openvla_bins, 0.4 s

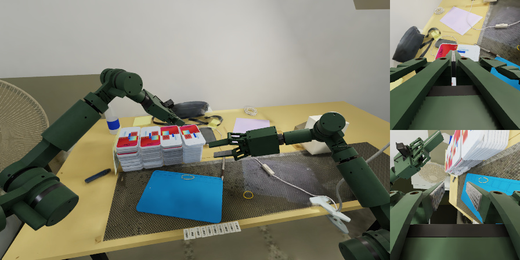R 73 72 679, -93 19 32, 35 72 60, 47. L -60 -31 787, 49 32 81, 52 64 -57, 0. Base. Head 0 32. Camera 608, 0 -85 -53

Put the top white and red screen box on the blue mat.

128 128 128 128 128 128 142 128 128 128 128 128 128 0 143 131 127 128 128
